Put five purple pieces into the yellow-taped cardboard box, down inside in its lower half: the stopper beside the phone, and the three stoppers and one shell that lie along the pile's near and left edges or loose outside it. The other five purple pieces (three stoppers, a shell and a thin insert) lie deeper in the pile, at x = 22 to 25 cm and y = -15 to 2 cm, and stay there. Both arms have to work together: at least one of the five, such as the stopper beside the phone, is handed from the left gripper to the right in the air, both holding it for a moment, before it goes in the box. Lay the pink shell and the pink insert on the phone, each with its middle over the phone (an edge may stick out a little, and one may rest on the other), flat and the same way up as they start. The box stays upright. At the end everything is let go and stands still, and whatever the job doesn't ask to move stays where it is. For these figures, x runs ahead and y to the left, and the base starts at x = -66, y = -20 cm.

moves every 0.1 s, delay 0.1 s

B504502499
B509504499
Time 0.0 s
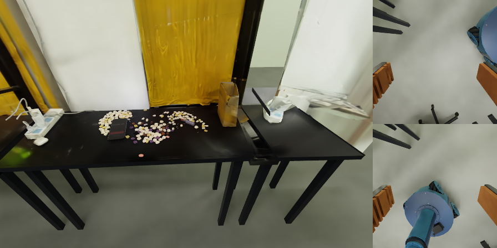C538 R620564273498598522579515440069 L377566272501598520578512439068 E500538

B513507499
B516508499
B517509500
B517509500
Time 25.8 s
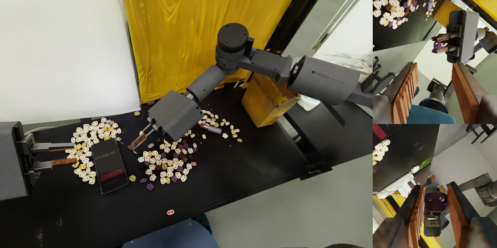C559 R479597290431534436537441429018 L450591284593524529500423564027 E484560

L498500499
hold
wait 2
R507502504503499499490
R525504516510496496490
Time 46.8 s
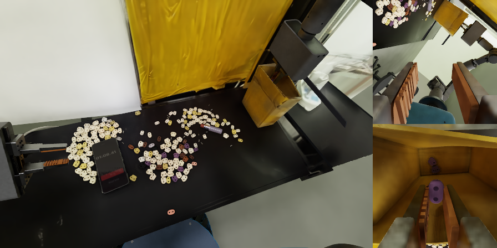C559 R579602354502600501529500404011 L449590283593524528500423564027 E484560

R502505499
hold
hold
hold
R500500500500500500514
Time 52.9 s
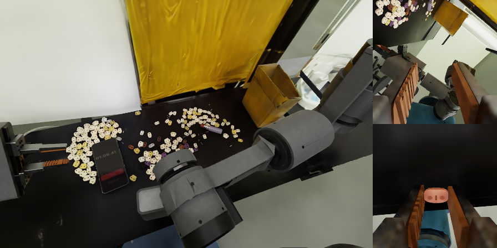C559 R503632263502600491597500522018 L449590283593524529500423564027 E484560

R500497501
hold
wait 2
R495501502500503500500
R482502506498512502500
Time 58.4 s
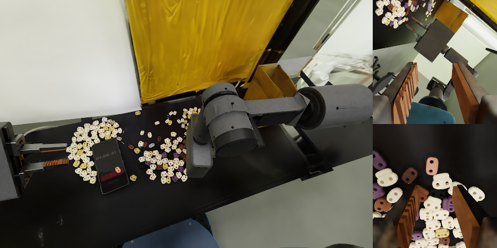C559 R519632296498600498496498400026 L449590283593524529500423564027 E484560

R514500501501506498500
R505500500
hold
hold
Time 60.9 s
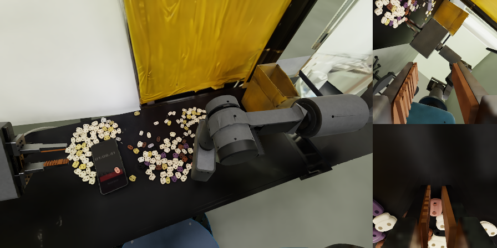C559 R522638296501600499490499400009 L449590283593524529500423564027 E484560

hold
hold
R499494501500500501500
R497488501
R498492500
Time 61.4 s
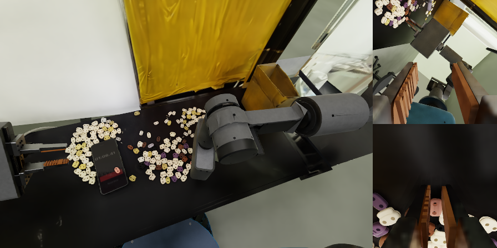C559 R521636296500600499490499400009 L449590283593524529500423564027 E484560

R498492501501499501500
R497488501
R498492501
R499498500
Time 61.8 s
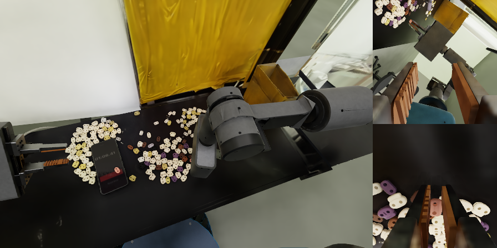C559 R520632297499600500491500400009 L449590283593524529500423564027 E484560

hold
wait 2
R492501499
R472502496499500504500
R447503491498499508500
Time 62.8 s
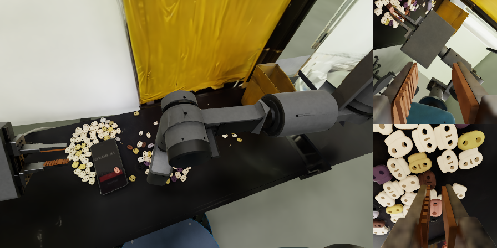C559 R489634288483598496490494401009 L451591283593524527501423564027 E484560

R445497473497500508500
R467497481498500505500
R488499492
R498500498
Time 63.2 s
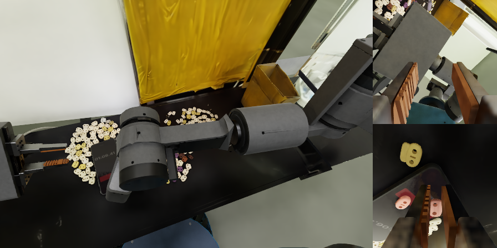C559 R467631279472596492493489401009 L449590283593524529500423564027 E484560

hold
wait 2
R500504501
R500507501
R500507501
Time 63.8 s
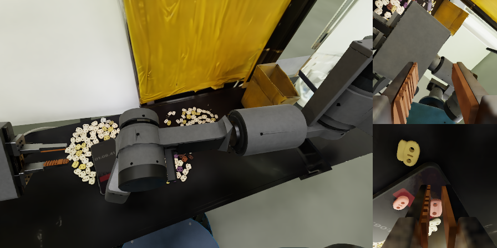C559 R467632279472596492492489401009 L449590283593524529500423564027 E484560

R499505501
R499504500
R500504500
R500502500500500500507
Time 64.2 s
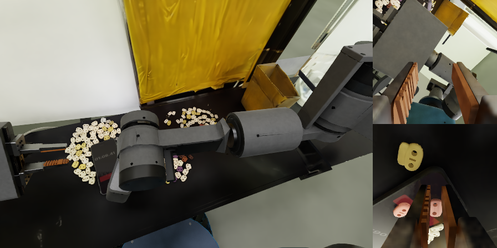C559 R467634280472596492492489401009 L449590283593524529500423564027 E484560

R500501500500500500507
hold
hold
hold
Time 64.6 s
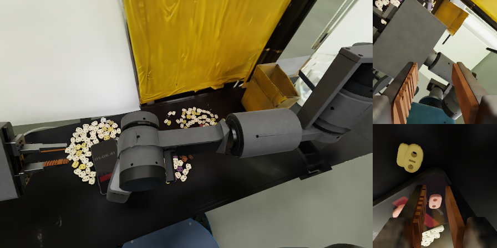C559 R467635280472596492492489401015 L449590283593524529500423564027 E484560

hold
R500495499
R500489499
R500487500
R500487500
R500493500
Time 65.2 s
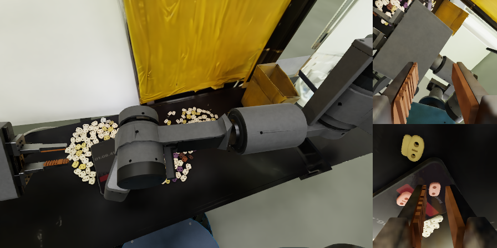C559 R466630280472596492492490401015 L449590283593524529500423564027 E484560

hold
hold
hold
R509503500499502497500
R531508501497508489500
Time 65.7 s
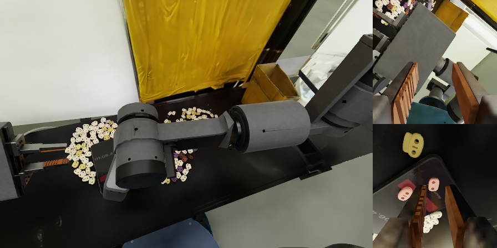C559 R467629280473596492492490401015 L449590283593524529500423564027 E484560

R555510501496515480500
R569507501497519474500
R572502501498519474500
R563498501499515478500
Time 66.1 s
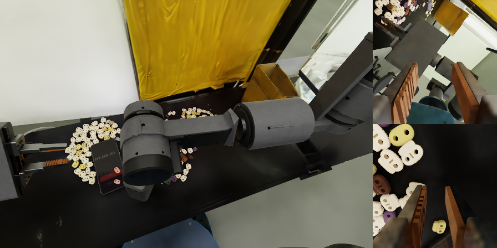C559 R491633280502600491465493407015 L449590283593524529500423564027 E484560

R539497502500509486500
R514498501500503494500
R502500500
hold
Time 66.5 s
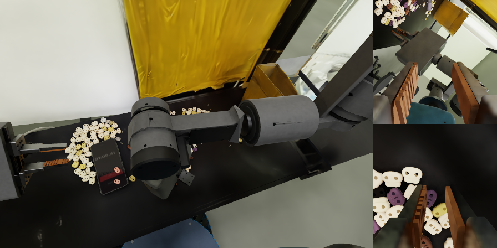C559 R505632281519598490453500412015 L449590283593524529500423564027 E484560

hold
hold
R500506500500503500485
R499511500500507500485
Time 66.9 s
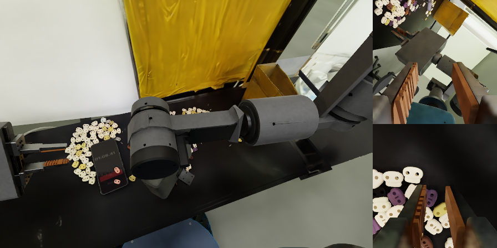C559 R506632281519598490453500412008 L449590283593524529500423564027 E484560

R499511500500504500500
R500510500
R500506500
R500504499
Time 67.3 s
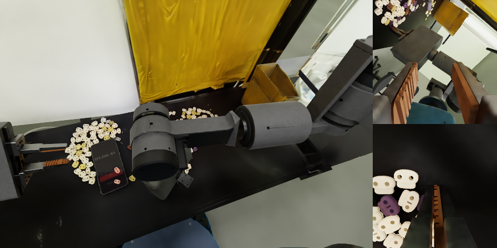C559 R506636281519598489449500414000 L449590283593524529500423564027 E484560

R500502496
R500501493
R500501492
R500501492
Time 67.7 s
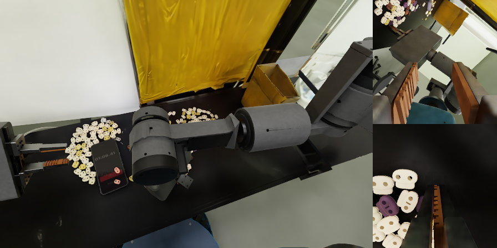C559 R505636281519598491449502414000 L449590283593524529500423564027 E484560

R500500500500500500500
R500500500 B500500500
R500501497
hold
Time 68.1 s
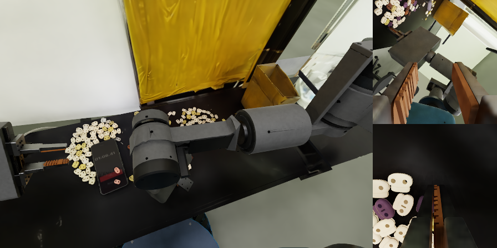C559 R505636280519598491448502414000 L449590283593524529500423564027 E484560

hold
hold
R500495499499500500530
R500490499499500500530
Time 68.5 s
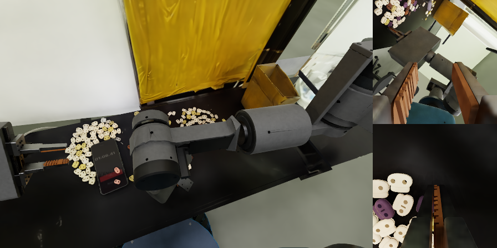C559 R506635279519598490449501414020 L449590283593524529500423564027 E484560

R500488501500500500511
R500488500
R500493500
hold
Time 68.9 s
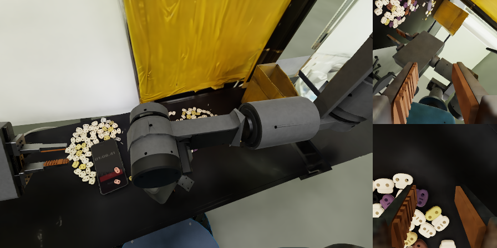C559 R505631278518598490449501414031 L449590283593524529500423564027 E484560

hold
hold
R501504503499496500470
R503507505499492500470
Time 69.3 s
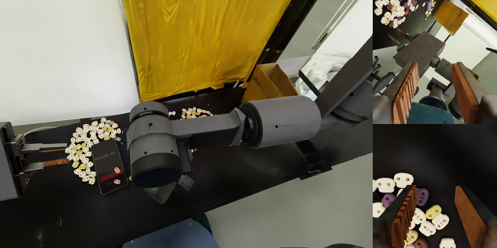C559 R505631278518598490450500413018 L449590283593524529500423564027 E484560

R504508505499492500495
R504509506499492500500
R502509503499496500500
R500509500
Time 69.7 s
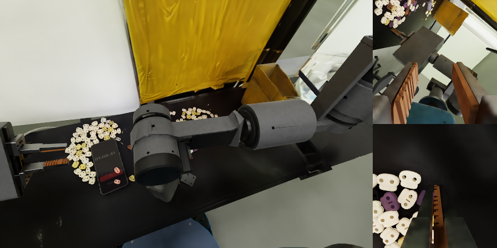C559 R507635280519598491461499408000 L449590283593524529500423564027 E484560

R500507500
R500504500
R499502497
R498501493
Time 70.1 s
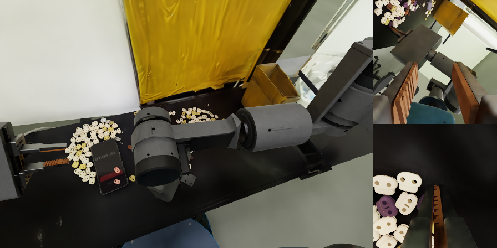C559 R507636281520598491461500408000 L449590283593524529500423564027 E484560

R498501492
R498501492
R498501492
R498501492
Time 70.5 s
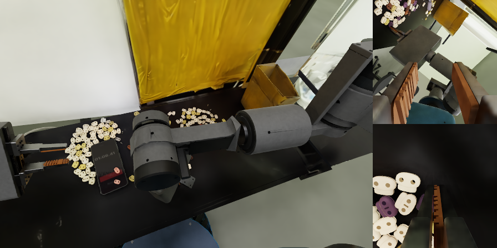C559 R509638279520598492458501409000 L451591283593524527501423564027 E484560

R499501494
R500500500500500500500 B500500500
R500500500500500500500
R500501500
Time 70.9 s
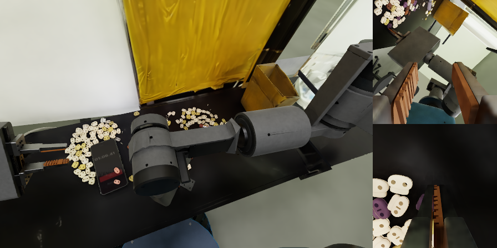C559 R508637278520598492458501409000 L451591283593524527501423564027 E484560

R501501503
hold
hold
R500495499500500500531
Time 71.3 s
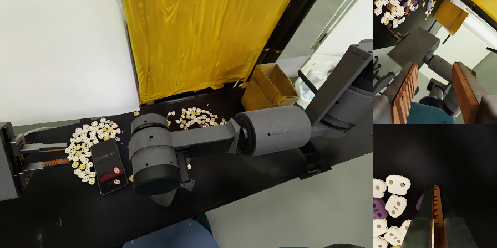C559 R508637277520598492459500409000 L451591283593524527501423564027 E484560

R500490499500500500531
R500488500500500500511
R500488501
R500494501
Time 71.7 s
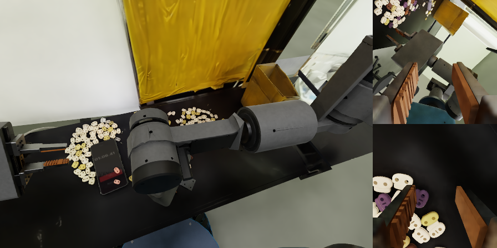C559 R508633277519598491459500409032 L451591283593524527501423564027 E484560

hold
hold
hold
R500502500500506500469
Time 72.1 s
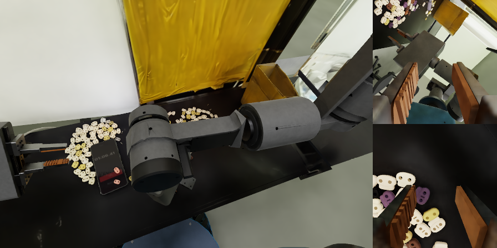C559 R508632277519598491459500409032 L451591283593524527501423564027 E484560

R500504501500513500469
R500504502499514500495
R500504501499514500500
R500504501500514500500
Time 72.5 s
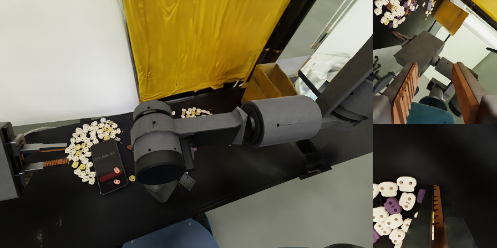C559 R508633278518598489443500418000 L451591283593524527501423564027 E484560

R500504502500514500500
R499505502500514500500
R499505502500514500500
R500506501500507500500
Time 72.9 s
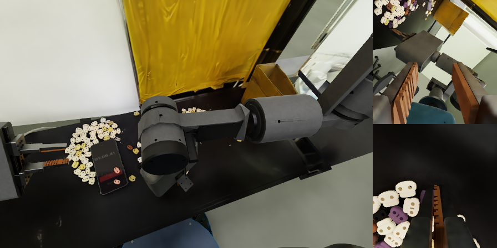C559 R508635279514598485425501434000 L451591283593524527501423564027 E484560

R501508500
R500507499
R500505500
R498502497
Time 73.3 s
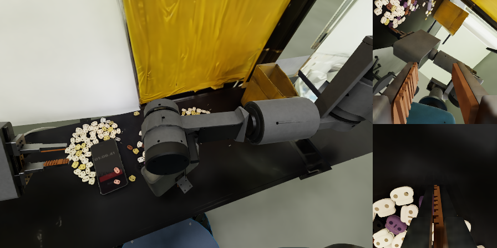C559 R508637279514598484424500435000 L451591283593524527501423564027 E484560

R497501494
R497501493
R496500493
R495501492
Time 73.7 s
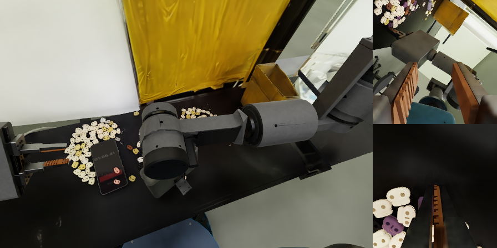C559 R507637277514598485424501435000 L451591283593524527501423564027 E484560

R496501493
R498501495
R499498497
R499495499
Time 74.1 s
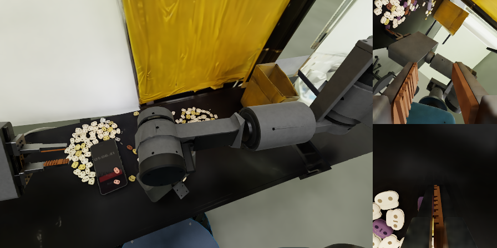C559 R506637275514598485424501436000 L451591283593524527501423564027 E484560

R500494504504500504531
R500493507509500508531
R500493508510500509511
R500493510510500509500
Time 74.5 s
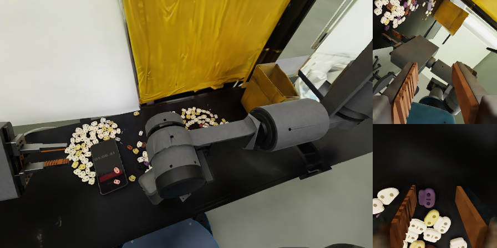C559 R506635276506599492424500435032 L451591283593524527501423564027 E484560

R500496506506500505500
hold
hold
hold
